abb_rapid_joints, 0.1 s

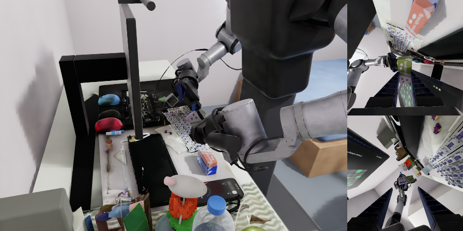R joints 8 -34 21 -94 -130 56 -81, 244 -44 131, 37 92 -10, -59 15 -79, 71. L joints -22 76 -52 -109 142 38 -10, 257 106 147, 3 -85 -52, 90 25 -36, 30. Camera 500 722 574, -22 -83 -51, -97 25 1
T_ROB_R: MoveAbsJ [8.0,-33.7,21.0,-93.8,-129.8,55.6,-81.0], vmax, fine, tool0;
T_ROB_R: g_MoveTo 71.1;
T_ROB_L: MoveAbsJ [-22.3,76.1,-51.9,-108.9,141.9,38.2,-9.6], vmax, fine, tool0;
T_ROB_L: g_MoveTo 30.0;

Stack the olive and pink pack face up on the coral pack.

T_ROB_R: MoveAbsJ [9.2,-40.1,20.4,-98.2,-128.0,52.4,-75.6], vmax, fine, tool0;
T_ROB_R: g_MoveTo 70.6;
T_ROB_L: MoveAbsJ [-25.4,75.5,-53.9,-106.3,139.2,41.6,-10.2], vmax, fine, tool0;
T_ROB_L: g_MoveTo 0.0;
